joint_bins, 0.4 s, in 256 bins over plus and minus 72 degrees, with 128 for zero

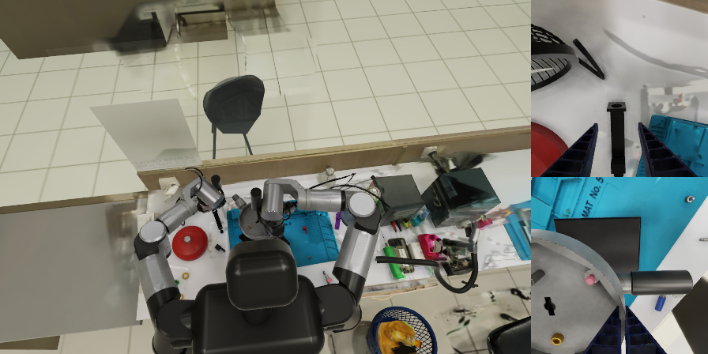R joints -95 -53 70 -110 -97 86 48, 315 -69 200, 0 0 -100, -85 -53 0, 6. L joints -81 42 -76 -66 74 70 27, 515 170 64, 25 7 -97, 27 -96 0, 44. Camera -83 -35 1323, 50 -3 -86, -11 -99 -2

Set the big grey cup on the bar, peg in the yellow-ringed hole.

128 128 128 128 128 128 128 0 128 128 128 128 128 128 128 110
